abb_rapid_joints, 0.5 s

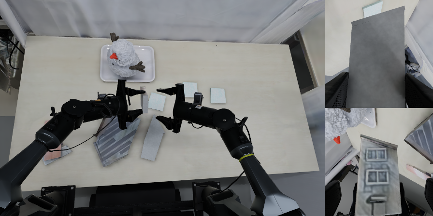R joints 14 85 -55 64 44 48, 331 -79 253, 37 72 -58, -84 -1 -55, 92. L joints -27 96 -61 -82 36 -38, 341 -8 246, 32 -81 -48, 84 1 54, 62. Camera 154 -1 871, 25 -13 -96, -1 -99 13
T_ROB_R: MoveAbsJ [14.1,84.8,-55.5,64.0,43.7,48.1], vmax, fine, tool0;
T_ROB_R: g_MoveTo 91.8;
T_ROB_L: MoveAbsJ [-27.3,95.8,-60.8,-82.2,36.2,-38.5], vmax, fine, tool0;
T_ROB_L: g_MoveTo 61.8;

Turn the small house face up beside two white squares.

T_ROB_R: MoveAbsJ [20.0,96.7,-59.5,73.4,36.2,39.9], vmax, fine, tool0;
T_ROB_R: g_MoveTo 90.7;
T_ROB_L: MoveAbsJ [-27.3,95.8,-60.8,-82.2,36.2,-38.4], vmax, fine, tool0;
T_ROB_L: g_MoveTo 21.2;
